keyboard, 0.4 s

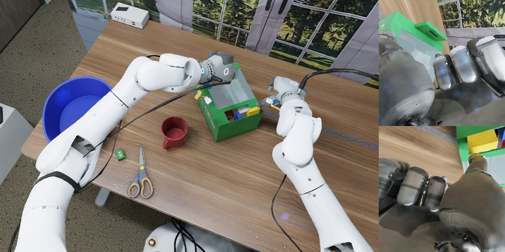R 241 863 541, -15 98 15, -61 2 -79, 57, tips -62 -129 235, -60 -199 236, -23 -142 136, -2 -144 133, 17 -151 126. L 72 848 630, -25 63 74, 92 -8 38, 83, tips -89 118 220, -92 214 220, -45 148 126, -24 150 123, -4 157 116. Camera 1034, 0 89 46, 100 0 0

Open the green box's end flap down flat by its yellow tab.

R> a1 r2 w1 x1 L> d14 w14 e2 z2
